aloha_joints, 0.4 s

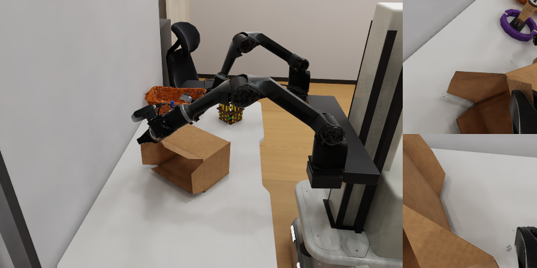R joints 19 148 -78 -30 -42 27, 511 -62 82, 68 57 -47, 51 -82 -27, 0. L joints 6 145 -112 -66 61 89, 546 179 176, 29 -77 -57, -82 -51 27, 3. Camera 276 1183 758, 9 -87 -49, -99 -11 0
[0.099, 2.536, -1.947, -1.154, 1.073, 1.558, 0.03, 0.325, 2.586, -1.366, -0.520, -0.737, 0.472, 0.00]

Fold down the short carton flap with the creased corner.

[0.093, 2.530, -1.934, -1.163, 1.067, 1.567, 0.00, 0.385, 2.577, -1.300, -0.432, -0.770, 0.408, 0.00]
